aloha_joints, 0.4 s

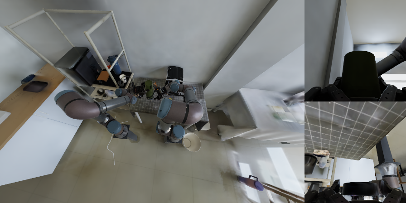R joints 78 -88 119 -82 -41 -136, 383 -43 204, -24 83 -50, -96 -28 0, 88. L joints 59 -92 132 -81 141 -34, 371 -8 383, 0 -91 41, -100 0 0, 78. Camera -159 -95 1037, 49 6 -87, 8 -100 -3
[1.022, -1.607, 2.295, -1.411, 2.460, -0.590, 0.89, 1.364, -1.542, 2.069, -1.424, -0.712, -2.366, 1.00]

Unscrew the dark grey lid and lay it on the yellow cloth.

[1.022, -1.607, 2.296, -1.411, 2.460, -0.590, 0.43, 1.425, -1.561, 2.109, -1.503, -0.663, -2.288, 0.95]
